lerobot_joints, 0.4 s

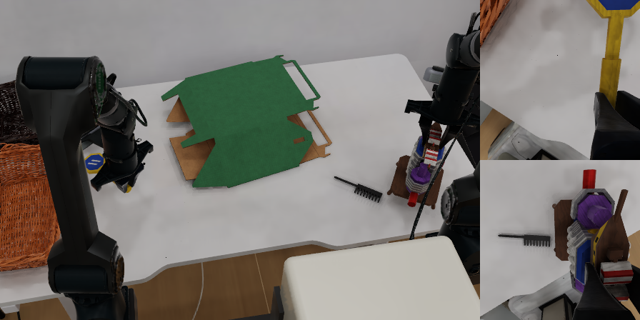R joints -15 88 -42 1 47 15, 228 -367 194, -2 0 -100, -53 -85 1, 26. L joints -12 108 -46 17 27 -68, 295 269 111, 7 11 -99, 62 -78 -4, 15. Camera -399 157 989, 63 -12 -77, -19 -98 0
{"right_j1.pos": -15.1, "right_j2.pos": 88.0, "right_j3.pos": -42.0, "right_j4.pos": 1.2, "right_j5.pos": 46.9, "right_j6.pos": 15.3, "right_grip.pos": 26, "left_j1.pos": -11.7, "left_j2.pos": 107.5, "left_j3.pos": -46.1, "left_j4.pos": 17.4, "left_j5.pos": 27.2, "left_j6.pos": -68.4, "left_grip.pos": 15}

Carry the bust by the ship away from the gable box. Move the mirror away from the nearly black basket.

{"right_j1.pos": -24.4, "right_j2.pos": 89.9, "right_j3.pos": -43.2, "right_j4.pos": 1.6, "right_j5.pos": 44.2, "right_j6.pos": 0.8, "right_grip.pos": 0, "left_j1.pos": -13.1, "left_j2.pos": 119.6, "left_j3.pos": -53.3, "left_j4.pos": 19.8, "left_j5.pos": 22.9, "left_j6.pos": -89.3, "left_grip.pos": 0}
